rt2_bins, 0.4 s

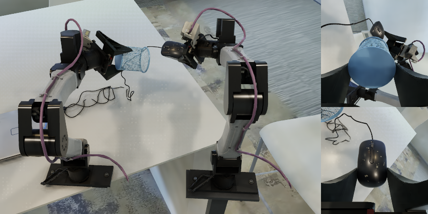R 390 -91 228, 46 84 -28, 83 -31 46, 62. L 297 107 262, 73 -64 -23, 0 -34 94, 80. Camera -581 -61 938, 70 4 -71, 5 -100 0

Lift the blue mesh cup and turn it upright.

0 119 123 83 133 166 122 191 125 145 144 91 126 139 138
